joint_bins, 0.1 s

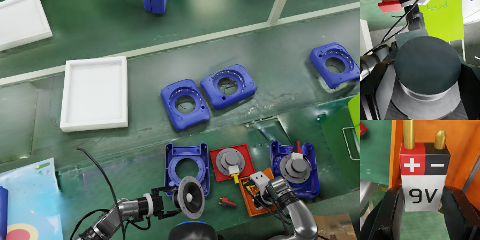R joints -52 -78 54 5 75 73 20, 196 -269 64, -10 13 -99, 33 -93 -16, 31. L joints -89 108 -66 -44 95 -10 40, 189 30 302, 17 -92 -35, 97 11 19, 52. Camera 47 34 1167, 42 -2 -91, -6 -100 0

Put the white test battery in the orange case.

127 128 129 128 127 129 129 0 128 128 128 128 128 128 128 33
